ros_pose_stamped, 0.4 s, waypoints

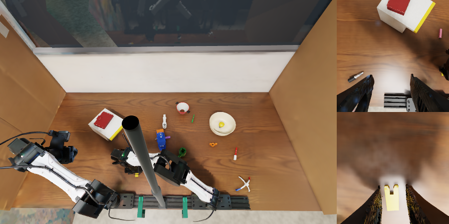R 166 155 14, 0 -1 -100, 11 -99 1, 34. L 171 413 295, 49 0 -87, 0 -100 0, 47. Camera -91 -44 1017, 55 2 -83, 1 -100 -1
right_pose: {position: {x: 0.1657, y: 0.1555, z: 0.0139}, orientation: {x: 0.998, y: 0.057, z: -0.001, w: 0.004}}
right_gripper: {position: 0.0342}
left_pose: {position: {x: 0.1710, y: 0.4127, z: 0.2954}, orientation: {x: 0.967, y: 0.003, z: 0.255, w: 0.000}}
left_gripper: {position: 0.0468}

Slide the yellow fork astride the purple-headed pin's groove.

right_pose: {position: {x: 0.1655, y: 0.1578, z: 0.0130}, orientation: {x: 0.998, y: 0.055, z: 0.001, w: 0.000}}
right_gripper: {position: 0.0000}
left_pose: {position: {x: 0.1710, y: 0.4128, z: 0.2953}, orientation: {x: 0.967, y: 0.003, z: 0.255, w: 0.000}}
left_gripper: {position: 0.0480}
